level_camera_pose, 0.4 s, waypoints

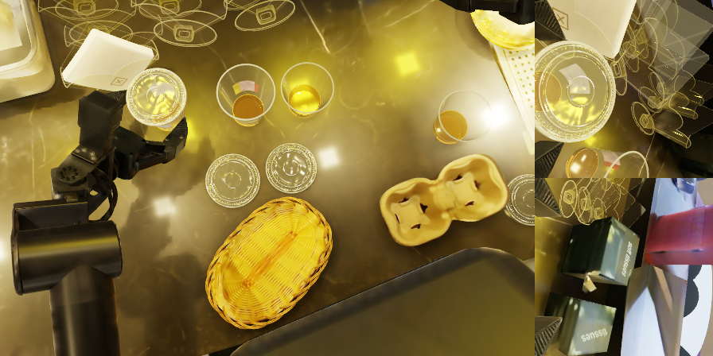R 264 622 416, -41 57 71, 86 -2 51, 103. L -184 821 258, 33 62 71, 90 1 -43, 103. Camera 902, 0 99 16, 100 0 0
R566655354459557571586498551103 L454705315533562571590501457103

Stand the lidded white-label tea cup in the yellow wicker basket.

L455708315532557575592500461071
